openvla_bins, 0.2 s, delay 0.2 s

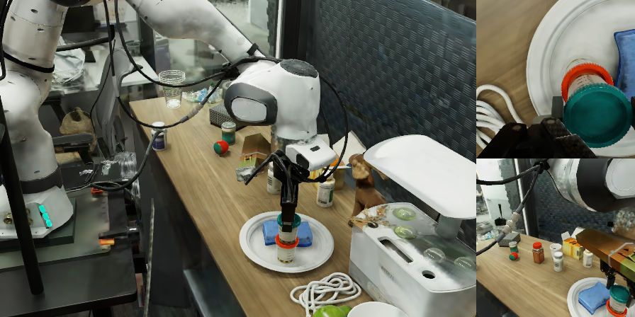R 106 132 1049, -1 87 50, 13 -50 86, 51. Camera 745, 1 -87 -50

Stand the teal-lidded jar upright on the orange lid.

128 128 128 127 128 128 224
